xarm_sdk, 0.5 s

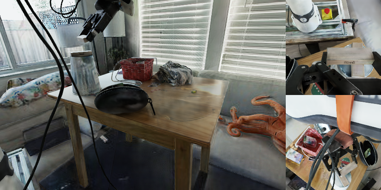R 354 138 202, -67 10 -73, 11 99 3, 75. Camera 97 -441 231, 62 68 -38, 73 -68 -2
arm.set_servo_cartesian([354.1, 137.9, 202.0, 177.9, -42.7, 175.0])
arm.set_gripper_position(729)

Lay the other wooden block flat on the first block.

arm.set_servo_cartesian([345.6, 167.8, 182.8, 180.2, -57.5, 170.0])
arm.set_gripper_position(348)
